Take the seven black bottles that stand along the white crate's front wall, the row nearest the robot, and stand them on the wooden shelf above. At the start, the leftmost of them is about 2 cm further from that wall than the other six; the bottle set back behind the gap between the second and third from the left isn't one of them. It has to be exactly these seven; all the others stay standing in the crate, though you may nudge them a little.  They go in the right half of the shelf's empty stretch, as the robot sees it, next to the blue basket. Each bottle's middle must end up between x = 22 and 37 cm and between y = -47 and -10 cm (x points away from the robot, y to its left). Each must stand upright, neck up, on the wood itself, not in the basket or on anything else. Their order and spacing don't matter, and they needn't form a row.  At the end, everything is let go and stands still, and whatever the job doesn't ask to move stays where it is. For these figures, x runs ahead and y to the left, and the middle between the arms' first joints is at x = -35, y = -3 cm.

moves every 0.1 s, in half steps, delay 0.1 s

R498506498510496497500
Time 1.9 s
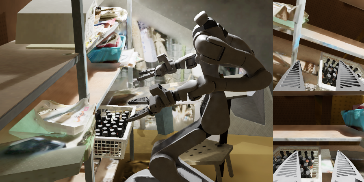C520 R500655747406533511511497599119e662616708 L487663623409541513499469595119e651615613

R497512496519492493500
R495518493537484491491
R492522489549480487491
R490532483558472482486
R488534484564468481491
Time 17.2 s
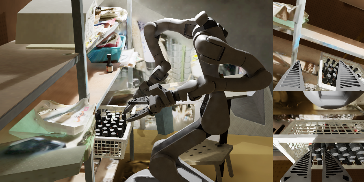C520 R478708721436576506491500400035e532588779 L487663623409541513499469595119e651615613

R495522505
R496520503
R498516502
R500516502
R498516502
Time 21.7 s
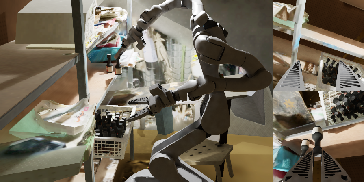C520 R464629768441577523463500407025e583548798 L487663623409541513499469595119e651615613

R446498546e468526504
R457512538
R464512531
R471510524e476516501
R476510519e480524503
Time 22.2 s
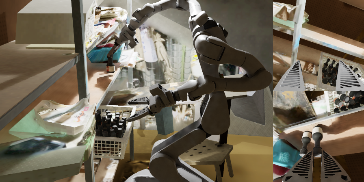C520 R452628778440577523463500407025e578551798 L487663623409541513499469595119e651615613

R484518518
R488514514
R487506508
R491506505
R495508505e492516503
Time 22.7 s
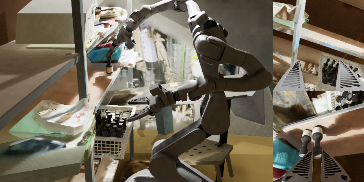C520 R449631781441577523463500407025e575554798 L487663623409541513499469595119e651615613

R496508503e494518503
R498512502
R498510502
hold
hold
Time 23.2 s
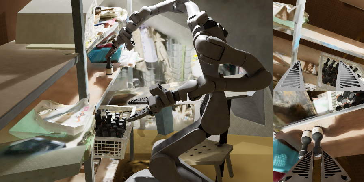C520 R449634781441577524463500407025e575556799 L487663623409541513499469595119e651615613

hold
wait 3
R500500498500500500514
R500500498500500500513
R500500498500500500510
hold
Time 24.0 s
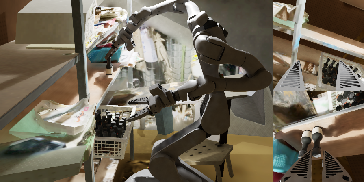C520 R448634781441577524463500407036e575556799 L487663623409541513499469595119e651615613

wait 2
R513498494
R527498488
R548494479
R561490472
R573488440
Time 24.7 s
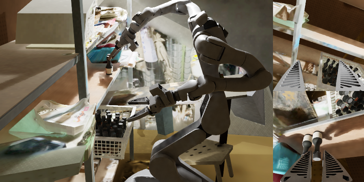C520 R456634778442578524463501407036e578558800 L487663623409541513499469595119e651615613

R577486413
R573510395e494474497
R564536392e464442489
R553560398
R547584401501498496500
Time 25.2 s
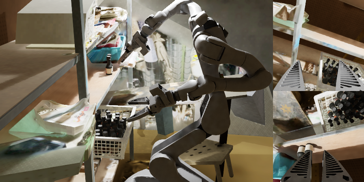C520 R472636755439576523463499407036e577557799 L487663623409541513499469595119e651615613

R544604405503492494500
R540612408503486494500e361474440
R538612406501482494500e361486426
R534604405501478496500
R534606407501476496500
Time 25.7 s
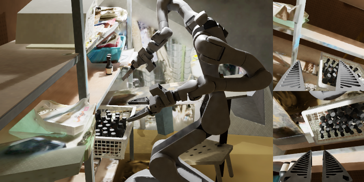C520 R479658731438576518472500404036e548551786 L487663623409541513499469595119e651615613

R535610413501478496500e376546392
R530618425501480496500e387556380
R525622430502480498500
R522618451502486498500
R522612471502492498500
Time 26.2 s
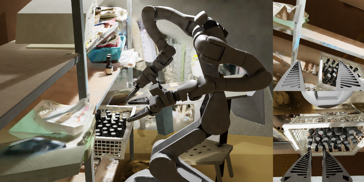C520 R484684712436577508488500401036e522564763 L487663623409541513499469595119e651615613

R516590486e475570449
R511572492e485554462
R506546497
R505532503
R503516504
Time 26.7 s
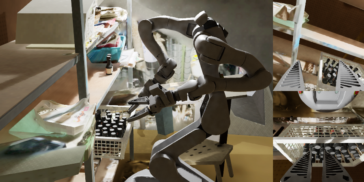C520 R487701708437577506491500400036e516579753 L487663623409541513499469595119e651615613

R500506502
hold
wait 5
R480516503
R464530505
R465534509
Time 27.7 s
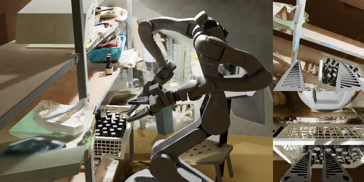C520 R484704708436577506491500400036e517582754 L487663623409541513499469595119e651615613

R475528507
R483524506500500498494
R489522506500500498494
R493520505
R494518503
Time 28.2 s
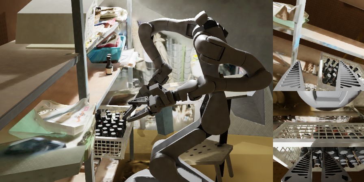C520 R478711710437577505492500400030e519585758 L487663623409541513499469595119e651615613

R496514503
R496512503
R498512502
R498512502
R498512502
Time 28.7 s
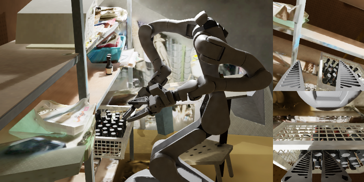C520 R477714710437577505492500400030e519588758 L487663623409541513499469595119e651615613

R498508502502500500484
R500504502502500500484
R502502502500500500488e503506508
R502502502500502498490e505506509
R503502504502502498490
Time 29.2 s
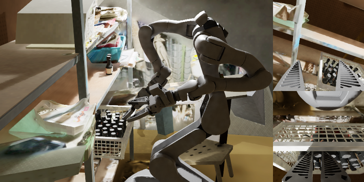C520 R477715709436577505492500400026e519589758 L487663623409541513499469595119e651615613

R503502504502500500490
R503502504
R503502504
R503502504
R503500504
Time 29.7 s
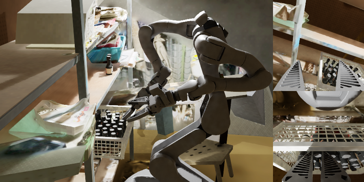C520 R477715709436577506492500400026e519588758 L487663623409541513499469595119e651615613

R503500504
R503502504
R503502504
R503502504
R503488504
R503474504
R498442502
R496420503
R492398501
R492386503
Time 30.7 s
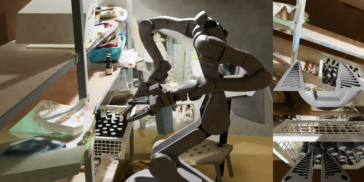C520 R478704710437578506492501400026e520579760 L487663623409541513499469595119e651615613

R491380505
R489380512e534384526
R487380524500504502490e549382534
R484378528498504502490
R481384541498508502490
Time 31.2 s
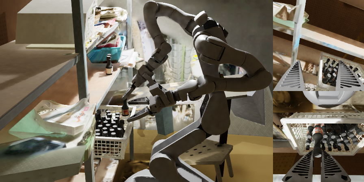C520 R478677713438578507490502400026e527555768 L487663623409541513499469595119e651615613

R480390549499510504490
R480394557499512504490e600428555
R481400567499514504490e606438552
R477398568499514504490
R479400567499516504490
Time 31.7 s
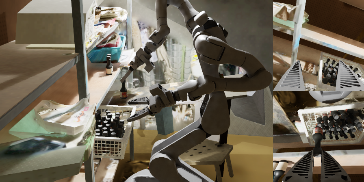C520 R475654729439578514480502402026e550538781 L487663623409541513499469595119e651615613

R475400568499514504490
R475404572499512504490
R462410576499510504490
R452418577499508504490
R444444566499504504490e533526522
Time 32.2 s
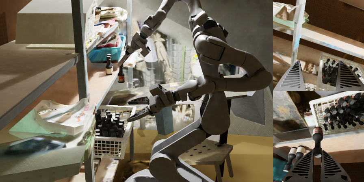C520 R470634747441578520470501405026e572534790 L487663623409541513499469595119e651615613

R443468554e507536521
R446484550
R444494546
R443498542e477532509
R450500535e475536511
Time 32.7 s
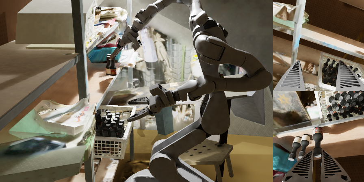C520 R456628761440577520468500405026e574538793 L487663623409541513499469595119e651615613

R466508531
R473512524
R476510517
R482510513e487528506
R483506510e487530508
